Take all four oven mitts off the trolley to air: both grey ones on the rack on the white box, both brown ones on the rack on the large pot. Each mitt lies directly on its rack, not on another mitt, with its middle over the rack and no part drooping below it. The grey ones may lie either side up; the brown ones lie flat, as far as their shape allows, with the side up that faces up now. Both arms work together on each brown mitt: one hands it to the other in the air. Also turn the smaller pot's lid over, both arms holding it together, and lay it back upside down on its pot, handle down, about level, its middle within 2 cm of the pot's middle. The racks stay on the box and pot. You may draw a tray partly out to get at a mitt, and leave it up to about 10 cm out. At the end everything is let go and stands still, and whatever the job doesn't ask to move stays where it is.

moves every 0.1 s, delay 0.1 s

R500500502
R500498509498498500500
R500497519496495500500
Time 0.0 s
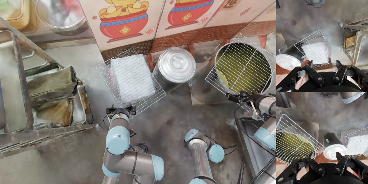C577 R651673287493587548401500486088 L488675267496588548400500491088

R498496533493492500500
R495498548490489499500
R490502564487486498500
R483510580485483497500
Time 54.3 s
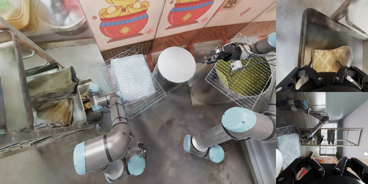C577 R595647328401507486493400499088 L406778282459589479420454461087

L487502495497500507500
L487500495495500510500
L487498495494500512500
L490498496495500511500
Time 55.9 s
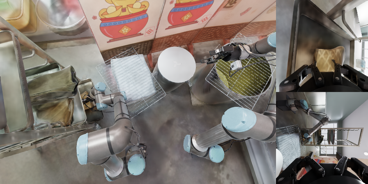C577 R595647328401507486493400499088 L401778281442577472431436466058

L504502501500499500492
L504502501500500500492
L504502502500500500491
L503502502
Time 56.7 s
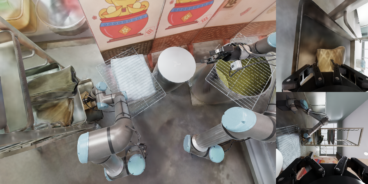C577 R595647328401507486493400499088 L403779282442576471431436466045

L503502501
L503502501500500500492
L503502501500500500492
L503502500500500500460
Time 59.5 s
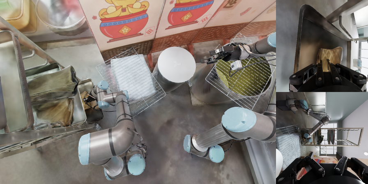C577 R595647328401507486493400499088 L404774282439574470434432467019

L507481501499501503481
L510482501499501502483
L513484501499501502484
L515485500499501501485
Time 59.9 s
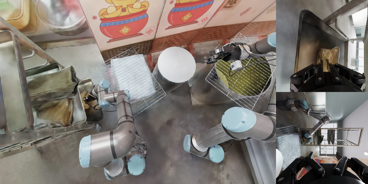C577 R595647328401507486493400499088 L406770282438572469436430468015

L516486499500501501486
L516486499500501501486
L516486499
L516486499
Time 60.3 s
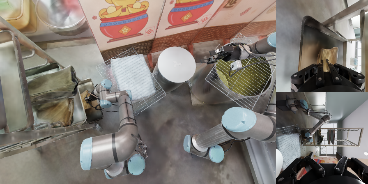C577 R595647328401507486493400499088 L410766282436571469436429470012

L517486500500501501490
L517486500
L517487500
L517487500499501501490
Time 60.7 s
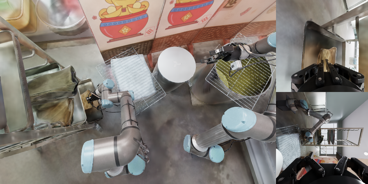C577 R595647328401507486493400499088 L413763282436570470436429470010

L516487499
L517486499499501502490
L516486499
L516486499
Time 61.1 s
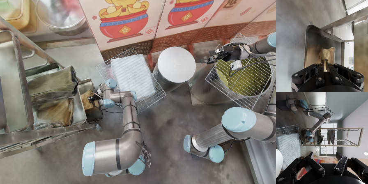C577 R595647328401507486493400499088 L417760282435570469437428471009

L516486499
L517486500500501501492
L517487500
L517487500
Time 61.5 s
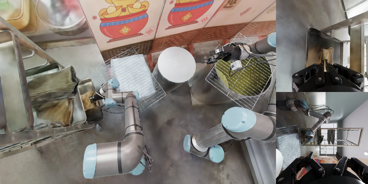C577 R595647328401507486493400499088 L421757282434569470437427472007

L517487499500501501494
L517487499
L517487499500501501495
L516486499
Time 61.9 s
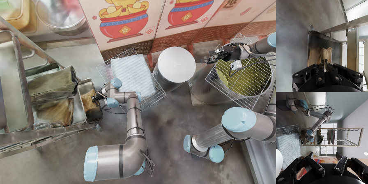C577 R595647328401507486493400499088 L425754282433568470438427472005

L516487499500501501495
L515487499
L513489500500501501495
L511491500
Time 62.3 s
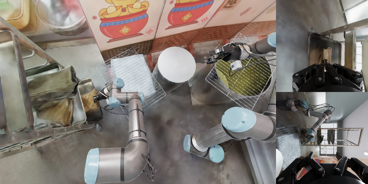C577 R595647328401507486493400499088 L428751282432568470438426473005

L508494500
L505496500
L503497499
L501498499
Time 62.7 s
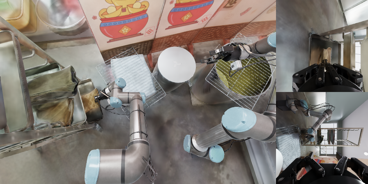C577 R595647328401507486493400499088 L431749282432567471438426474005

hold
hold
hold
hold
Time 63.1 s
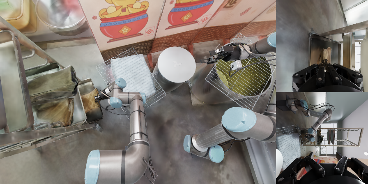C577 R595647328401507486493400499088 L431749282432567471438426473005

hold
L502499504500502500495
L510493513501506500496
L523483527502513500496
L539471544503522500496
L558457559504531500495
L578443571505539500496
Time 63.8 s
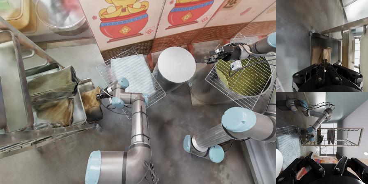C577 R595647328401507486493400499088 L436746287430568478436426478005

L598430577506547501496
L582442560505538501496
L596432559506542502496
L611422555507547503496
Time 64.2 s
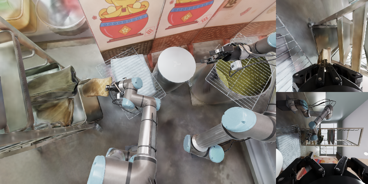C577 R595647328401507486493400499088 L455731304427568506432427498004

L591436542506538503496
L609424538507544505496
L581443525505532504496
L600429521507538506496
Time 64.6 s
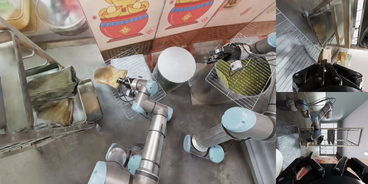C577 R595647328401507486493400499088 L479715315432565534436425517004

L616415514509544507496
L596429509508536506496
L609418499510541507496
L613411488512543509496
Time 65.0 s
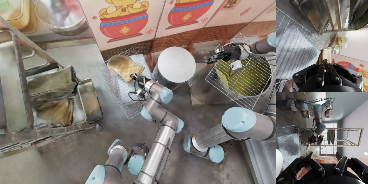C577 R595647328401507486493400499088 L503697320444559558448421531004

L590428487510534507496
L594421477512537508496
L592419468513537508496
L592415460515538508496
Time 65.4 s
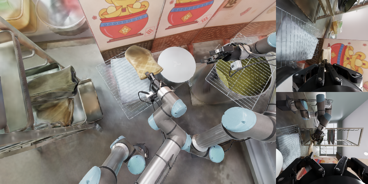C577 R595647328401507486493400499088 L527678317463550578464415538004

L570433466512529507496
L563437463512528506496
L553443462511525506496
L547446463511523505496
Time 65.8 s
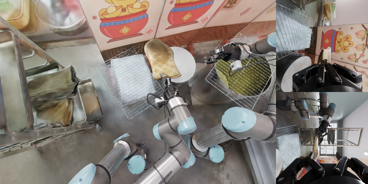C577 R595647328401507486493400499088 L546660308484539590479409536004

L539453466510520504496
L529465473508515503496
L518477482505510502496
L511487489503505501496
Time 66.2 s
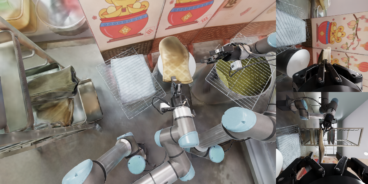C577 R595647328401507486493400499088 L557648299499531595489405531004

L506493495501503501496
L503497498
L502499499
hold
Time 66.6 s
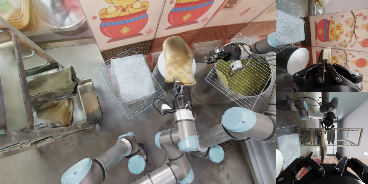C577 R595647328401507486493400499088 L558647298501530595490405530004

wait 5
R475504498
R429512492
R406515488
R416513488
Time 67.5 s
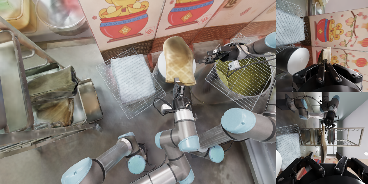C577 R590648328401507486493400499088 L558647298502530595491405530004

R440509490
R465505493
R482502496
R491501498
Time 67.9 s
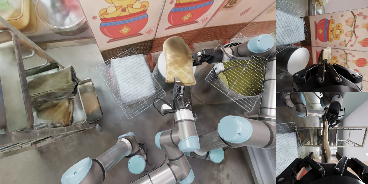C577 R573651325401507486493400499088 L558647298502530595491405530004

R496500499
hold
R502500501
R503500501
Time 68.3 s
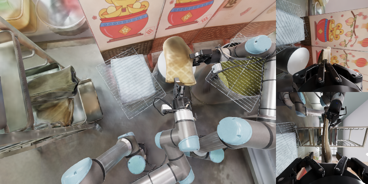C577 R571651325401507486493400499088 L558647298502530595491405530004

R503500501
R503500501
R503500501
R502500501
hold
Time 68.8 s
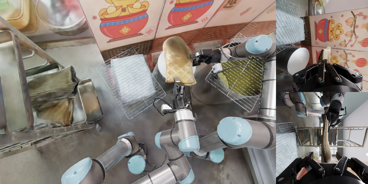C577 R572651325401507486493400499088 L558647298502530595491405530004

hold
hold
R499500500500500500460
R499500500500500500460
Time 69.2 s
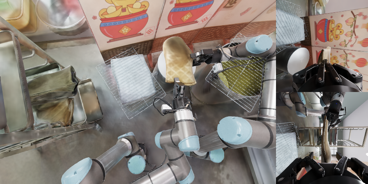C577 R572651325401507486493400499088 L558647298502530595491405530004

R499500500500500500460
hold
R499500500500500500460
R499500499500500500460
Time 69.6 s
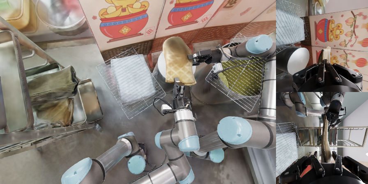C577 R572651325401507486493400499056 L558647298502530595491405530004

R500500499500500500460
R500500499500500500460
R500500499500500500460
R500500499500500500461
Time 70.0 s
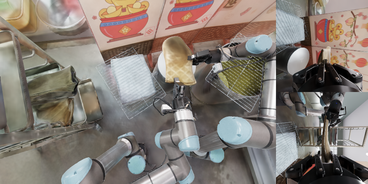C577 R572651325401507486493400499039 L558647298502530595491405530004

R500500499500500500461
R500500499500499500461
hold
hold
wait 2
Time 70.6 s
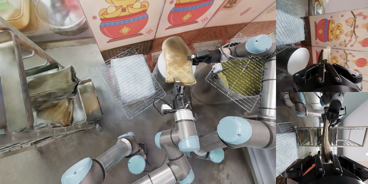C577 R572651325401507486493400499039 L558647298502530595491405530004

hold
hold
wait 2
L500499500501500500536
L500499500501500500536
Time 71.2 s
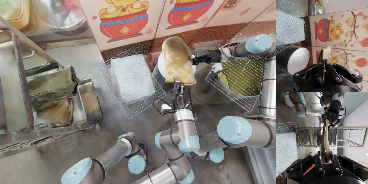C577 R572651325401507485493400499039 L558647298502530595491405530004

L500499500501500500536
L500499500500500500536
R500500500500501500463 L500500500500500500524
R500500500500501500465 L500501500500500500510
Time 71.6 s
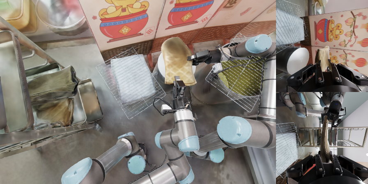C577 R572651325401507485493400499035 L558646298502529596491405530040

R500500500500501500466
R500499500500501500466
R501499500500500500466
hold
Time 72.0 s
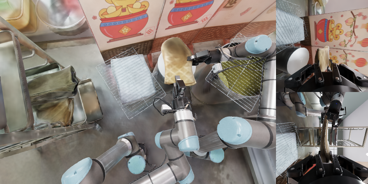C577 R571651325401507485493400499035 L558647298502529596491405529040

hold
hold
hold
hold
hold
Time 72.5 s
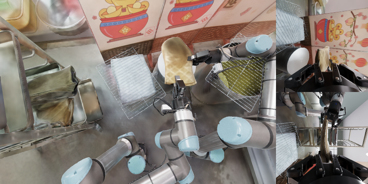C577 R572651325401507485493400499035 L558647298502529596491405529040

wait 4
L500499496
L501499487499499500500
L501498476
L500498467
L498497465
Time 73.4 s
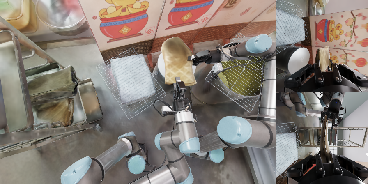C577 R572651325401507485493400499034 L558647295501530595491405530040

L498497469501500500500
L497498478
L498498487
L498499493
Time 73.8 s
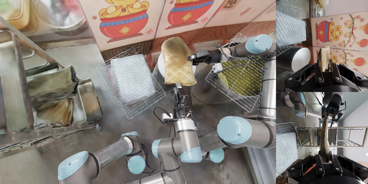C577 R572651325401507485493400499034 L558646288501530595491405530040

L499499497
hold
hold
hold
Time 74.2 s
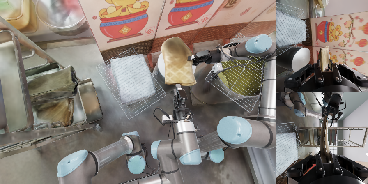C577 R572651325401507485493400499034 L558646287501529596491405529040

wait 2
R500500502500501500490
R503500508500504501490
R507499518500509502490
R513499531499515503490
R521499544499521504490
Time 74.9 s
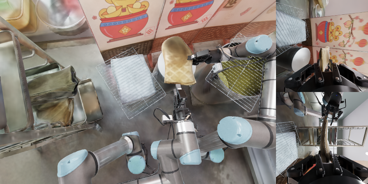C577 R572651327401506489494400500034 L558646286501529596490405529040

R530499557498527505490
R542501568498533506490
R555503577497539506490
R570506584497544506490
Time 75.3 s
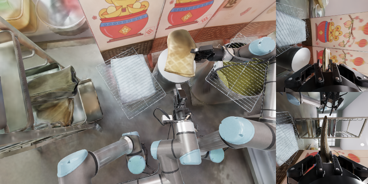C577 R578650339400503509498400502034 L558646287501529596490405529040

R587511588496548506490
R604516588495552505490
R586515567496540503490
R599519563495542502490
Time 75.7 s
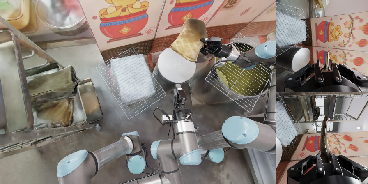C577 R597652360411499545504400504034 L558646287501529596490405529040

R613524557495545501490
R592520543496536500490
R610526540495541500490
R626532533493544499490
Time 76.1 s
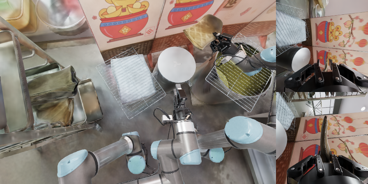C577 R621657373432500573507400506034 L558646287501529596490405529040

R603527524494535499490
R620533517493540498490
R632538507492543497490
R607531502493534498490
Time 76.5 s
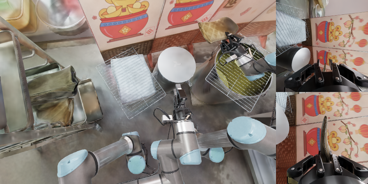C577 R647664380459504591509401509034 L558646287501529596491405529040

R619536493492538497490
R625539481491540497490
R600532482492532497490
R608535472491534496490
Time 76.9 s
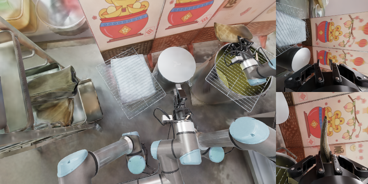C577 R680673379493512599510401513034 L558646287501529596491405529040

R608537463490534496490
R612539454489536496490
R610539447488536496490
R600536445489534496490
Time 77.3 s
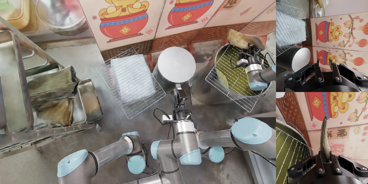C577 R705682370522520596511402518034 L558646287501529596491405529040

R585531447490529496490
R567525454491524497490
R548519464494517498490
R530512476496511499490
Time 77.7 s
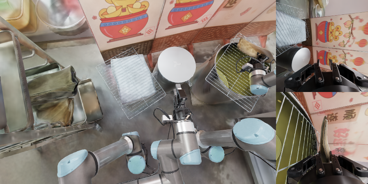C577 R723688359542526587513403522034 L558646287501529596491405529040

R517507486498506499490
R509504492499503500490
R505502496
R503501498
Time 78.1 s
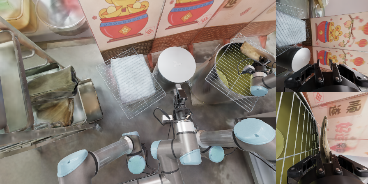C577 R728691355548527583514404524034 L558646287501529596491405529040

R502501499
hold
hold
R500502500 L500499501500500500515
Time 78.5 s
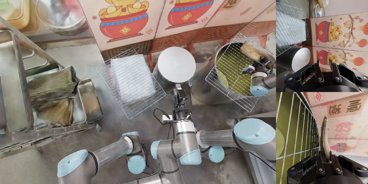C577 R729691355548527583514404524034 L558646287501529596491405529040

R500504500 L500497502500499501515
R500507500 L499494504501498501515
R500510500 L498492506501497501514
R500513501 L497490508502497502500
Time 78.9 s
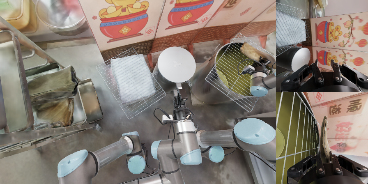C577 R729691354548528583514404524034 L558645287501529596491405529054

R500515501 L496489509502497502500
R500515501 L496489509502497502500
R500514501 L496488509502496502500
R500511501 L496488509502496502500
